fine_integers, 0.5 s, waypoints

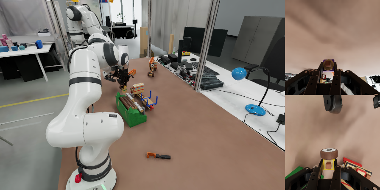R 296 147 117, -4 3 -100, 86 51 -2, 31. L 331 415 74, 55 44 -71, -63 78 -1, 31. Camera 53 -936 716, 30 79 -53, 93 -36 0
29576,14741,11710,-15348,-26898,-103,3132,33066,41540,7373,-7956,22441,3185,3105

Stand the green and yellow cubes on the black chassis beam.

29769,14077,12844,-15678,-27014,204,0,33072,41507,7306,-7831,22462,3241,0
